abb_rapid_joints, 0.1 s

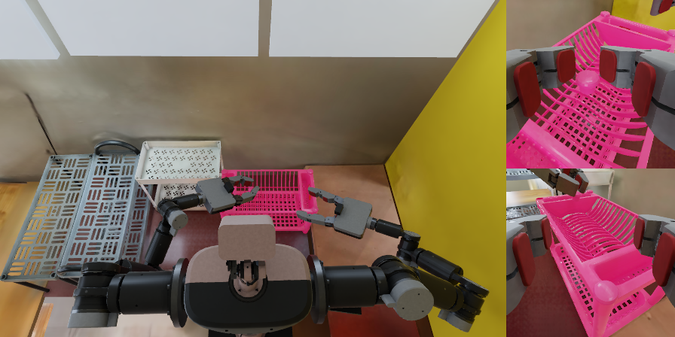R joints -133 26 -99 108 -16 37 -138, 404 -246 328, 49 83 -28, 86 -51 0, 106. L joints -94 -109 127 -112 -13 69 23, 493 -32 324, 44 -78 -45, -87 -50 1, 23. Camera -151 -4 1473, 54 -2 -84, -3 -100 0
T_ROB_R: MoveAbsJ [-133.4,26.0,-98.8,108.1,-15.5,37.0,-137.6], vmax, fine, tool0;
T_ROB_R: g_MoveTo 105.8;
T_ROB_L: MoveAbsJ [-94.0,-108.7,127.3,-112.4,-13.3,69.2,22.9], vmax, fine, tool0;
T_ROB_L: g_MoveTo 23.3;

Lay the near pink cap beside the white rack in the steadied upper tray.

T_ROB_R: MoveAbsJ [-136.0,25.7,-95.5,106.3,-15.2,40.0,-137.2], vmax, fine, tool0;
T_ROB_R: g_MoveTo 105.4;
T_ROB_L: MoveAbsJ [-94.3,-108.9,129.4,-109.8,-10.7,66.7,20.7], vmax, fine, tool0;
T_ROB_L: g_MoveTo 23.0;
